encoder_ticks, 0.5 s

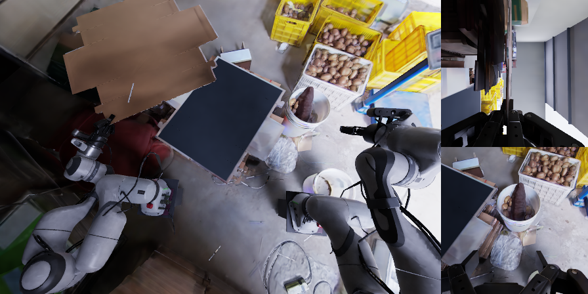R joints -4 -64 -8 -162 -1 127 -10, 351 -510 755, 49 2 -87, 2 -100 -1, 88. L joints -4 -71 84 -171 -42 147 37, 352 647 674, 93 -35 4, -4 0 100, 6. Camera 24 10 1466, 26 6 -96, 10 -99 -4
2008,1318,1961,207,2031,3492,1940,88,2008,1237,3003,106,1572,3719,2465,6

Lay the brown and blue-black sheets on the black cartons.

2008,1318,1961,207,2031,3492,1940,88,1875,1250,3075,209,1567,3732,2500,0
